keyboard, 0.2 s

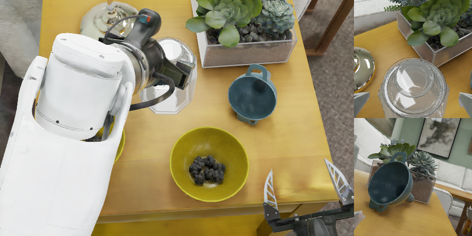R 273 776 277, -17 -8 98, 94 -29 14, 105. L 4 630 429, 30 70 64, 91 0 -42, 86. Camera 835, 5 89 44, 100 -6 0

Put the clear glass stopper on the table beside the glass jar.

R> a2 r2 w3 k1 q1 l2 x40 L> d1 f6 w6 x1
